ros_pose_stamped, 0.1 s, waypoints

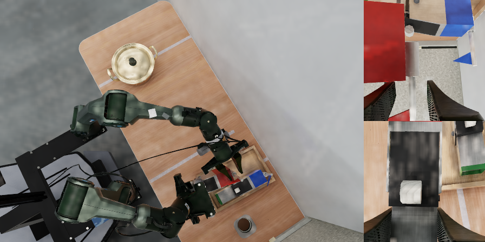R 227 -252 131, 43 19 -88, -11 -96 -26, 42. L 370 -271 180, 7 -87 -50, 100 7 2, 35. Camera 213 -201 1102, 10 18 -98, 87 -49 0
right_pose: {position: {x: 0.2268, y: -0.2523, z: 0.1312}, orientation: {x: -0.967, y: 0.081, z: -0.212, w: 0.116}}
right_gripper: {position: 0.0419}
left_pose: {position: {x: 0.3699, y: -0.2713, z: 0.1796}, orientation: {x: 0.595, y: 0.628, z: -0.337, w: 0.373}}
left_gripper: {position: 0.0351}

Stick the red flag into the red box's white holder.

right_pose: {position: {x: 0.2275, y: -0.2532, z: 0.1318}, orientation: {x: -0.968, y: 0.083, z: -0.210, w: 0.112}}
right_gripper: {position: 0.0000}
left_pose: {position: {x: 0.3673, y: -0.2514, z: 0.1896}, orientation: {x: 0.600, y: 0.622, z: -0.337, w: 0.374}}
left_gripper: {position: 0.0361}
